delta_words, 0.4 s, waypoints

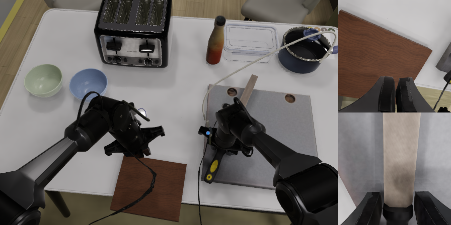R 166 818 335, 5 100 3, 90 -3 -43, 30. L -68 718 284, 26 96 -2, 93 -25 26, 0. Camera 866, 0 87 49, 100 0 0

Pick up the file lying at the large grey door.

R down 12 away 1 tipnear 2 tipleft 2 close 30 L right 7 up 4 away 9 tipaway 3 ccw 1 tipright 2
